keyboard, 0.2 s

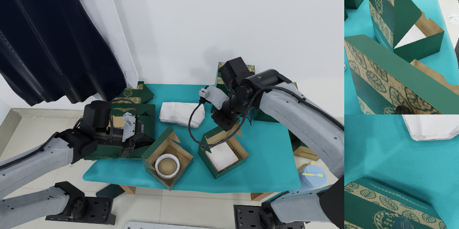R 126 565 343, -26 94 21, 61 0 79, 0. L -87 583 280, 91 40 5, 5 1 -100, 0. Camera 738, -3 84 55, 100 4 0

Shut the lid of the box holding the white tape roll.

R> d12 f9 s22 i1 j2 L> d21 f2 s14 j5
